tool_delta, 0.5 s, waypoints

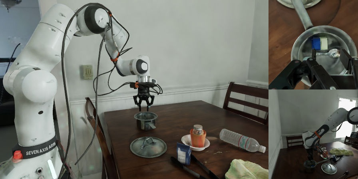R 50 352 979, -1 98 -21, -95 5 31, 49. Camera 482, -1 21 98, 100 4 0

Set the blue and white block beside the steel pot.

R486490516505500495501
